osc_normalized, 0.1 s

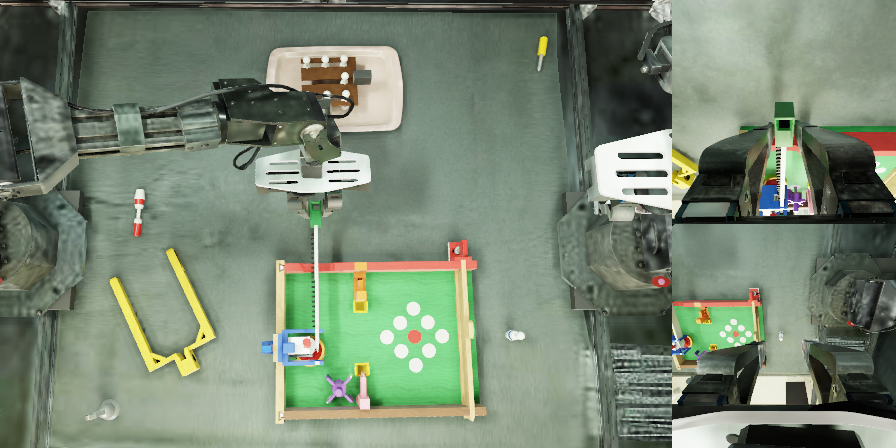R 0 -297 337, -1 0 -100, 0 -100 0, 35. L 49 13 76, -28 -3 -96, 4 -100 2, 16. Camera -116 -4 858, 18 -2 -98, 0 -100 2

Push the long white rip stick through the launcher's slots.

[0.000, 0.000, 0.000, 0.000, 0.000, 0.000, -0.41, -0.014, 0.000, 0.000, 0.000, 0.000, 0.000, 1.00]
